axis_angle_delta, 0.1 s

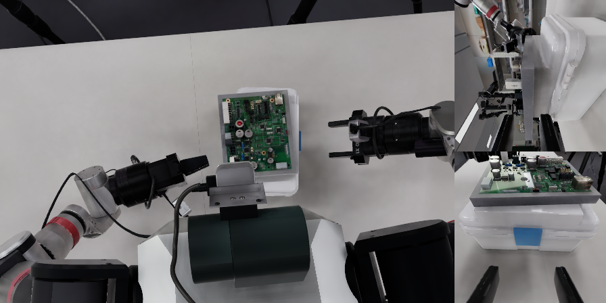R 255 -253 116, 10 87 -48, 99 -11 1, 59. L 230 55 148, 22 -97 -1, 0 1 -100, 25. Camera 85 14 1212, 15 -1 -99, -10 -100 0

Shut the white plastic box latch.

right position: 0.0 0.0 0.0; gripper: 6.0
left position: -0.1 0.5 0.1; rotation: -0.37 0.45 0.81 0.3; gripper: 2.5
